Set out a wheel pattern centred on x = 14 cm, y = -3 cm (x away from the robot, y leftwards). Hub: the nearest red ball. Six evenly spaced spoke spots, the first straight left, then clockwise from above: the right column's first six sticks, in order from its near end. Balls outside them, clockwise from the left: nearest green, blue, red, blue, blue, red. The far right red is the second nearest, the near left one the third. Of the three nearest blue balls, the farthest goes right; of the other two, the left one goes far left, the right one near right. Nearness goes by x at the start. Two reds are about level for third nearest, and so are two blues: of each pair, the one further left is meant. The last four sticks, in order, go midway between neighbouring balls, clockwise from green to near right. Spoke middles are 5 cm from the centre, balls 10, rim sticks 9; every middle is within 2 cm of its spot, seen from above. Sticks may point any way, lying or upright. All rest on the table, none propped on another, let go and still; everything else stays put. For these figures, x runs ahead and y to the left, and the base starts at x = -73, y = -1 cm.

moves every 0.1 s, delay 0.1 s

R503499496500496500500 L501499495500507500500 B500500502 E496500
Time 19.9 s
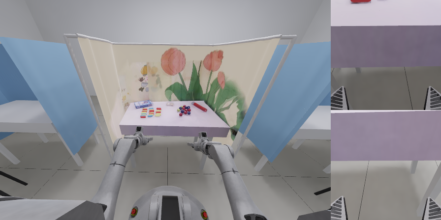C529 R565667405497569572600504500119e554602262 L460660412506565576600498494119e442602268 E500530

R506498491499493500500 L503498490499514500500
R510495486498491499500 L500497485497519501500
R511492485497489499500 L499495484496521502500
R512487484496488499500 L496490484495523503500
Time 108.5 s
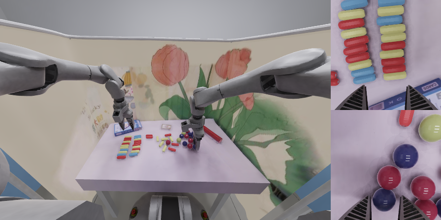C529 R554641374514599499498501600043e591522319 L434621398498599517400498501060e417501317 E500530

R496501499
R497501499
R497501499
R496501499
R497500499
R498500499
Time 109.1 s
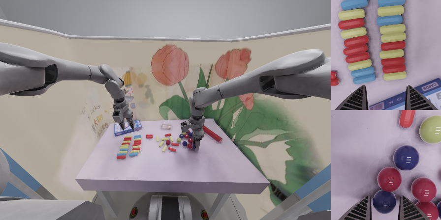C529 R554641374514599499498501600043e591522319 L434621398498599517400498501060e417501317 E500530

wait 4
R500500500500500500495
R500500500500500500495
R500500500500500500491
R500500500500500500491
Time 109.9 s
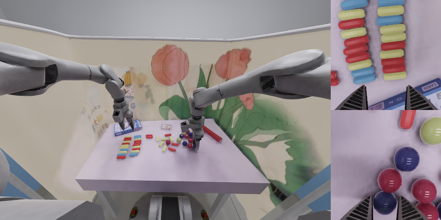C529 R553641374514599499497501600036e591522319 L434621398498599517400498501060e417501317 E500530

R500500500500500500491
R500500500500500500495
R500500500500500500495
R500494500500500500495
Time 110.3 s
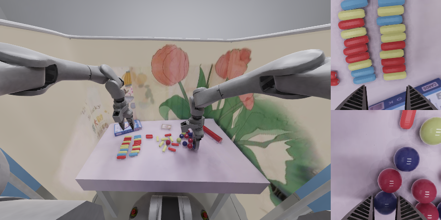C529 R553641374514599499497501600034e591522319 L434621398498599517400498501060e417501317 E500530

R500487500500500500506
R500477500
R501471501
R494475498501492500500
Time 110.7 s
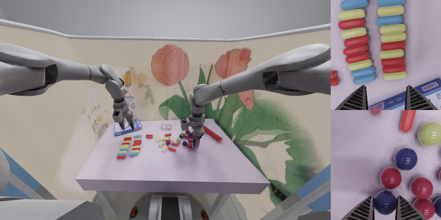C529 R553635373513599499497502600034e591518319 L434621398498599517400498501060e417501317 E500530

R486481495501484500500
R474490489500472499500
R465496486500463499500
R457499481500456500500e495491501
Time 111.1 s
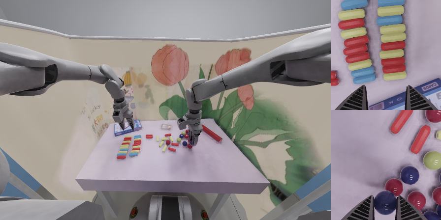C529 R544629371513599503468501595034e591512318 L434621398498599517400498501060e417501317 E500530

R455499479500453500500e493494501
R457500478499456500500
R460499481500460499500
R471502486500471499500
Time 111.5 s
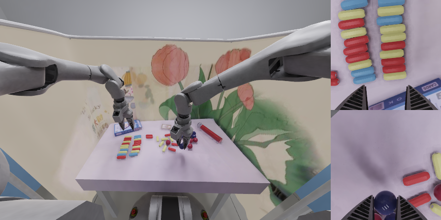C529 R526629364508599510418501557034e588509319 L434621398498599517400498501060e417501317 E500530

R480506490500480500500
R490514498501490500500
R498522500500497500500
R503524500
